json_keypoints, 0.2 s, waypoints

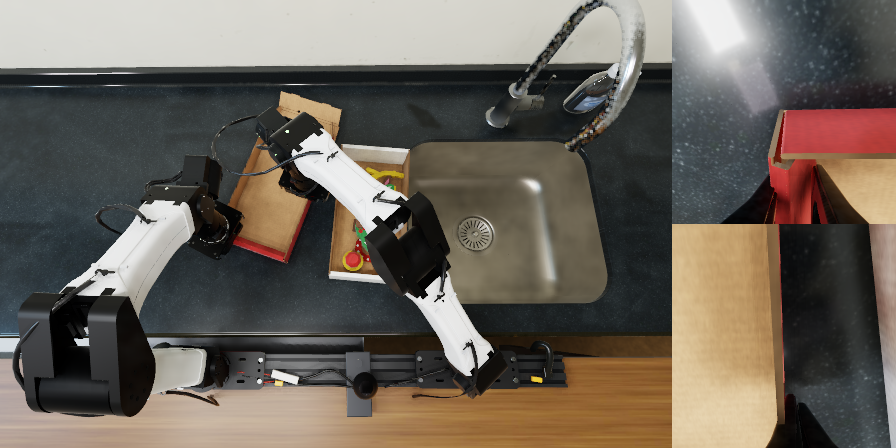R 367 61 29, 0 -2 -100, -34 -94 2, 2. L 263 233 32, 2 -3 -100, 89 -45 3, 19. Camera 90 1 780, 26 1 -96, 0 -100 -1
{"right": {"points": [366.9, 63.9, 149.0, 371.0, 71.6, 28.8, 363.4, 50.6, 29.2]}, "left": {"points": [261.3, 236.9, 152.0, 280.8, 224.4, 32.7, 246.1, 241.8, 31.5]}}

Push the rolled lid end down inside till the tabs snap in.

{"right": {"points": [366.4, 66.3, 147.8, 369.9, 75.1, 27.8, 362.6, 56.5, 27.8]}, "left": {"points": [265.0, 237.7, 150.9, 283.0, 230.7, 31.0, 248.1, 243.3, 30.8]}}
